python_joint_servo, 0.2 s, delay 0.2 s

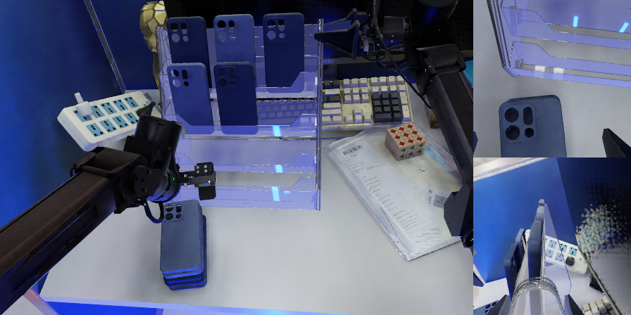R joints 10 167 179 3 -76 31, 578 -32 301, 6 100 5, 95 -5 -30, 41. L joints -17 80 61 -38 -10 -20, 348 227 153, 56 2 -83, 9 -99 4, 87. Camera -121 2 766, 65 15 -74, 9 -99 -12
right.servo_j([0.181, 2.917, 3.126, 0.055, -1.331, 0.536])
right.gripper.move(0.041)
left.servo_j([-0.305, 1.389, 1.069, -0.664, -0.181, -0.350])
left.gripper.move(0.087)

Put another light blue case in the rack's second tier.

right.gripper.move(0.026)
left.servo_j([-0.264, 1.552, 1.235, -0.980, -0.081, -0.400])
left.gripper.move(0.088)
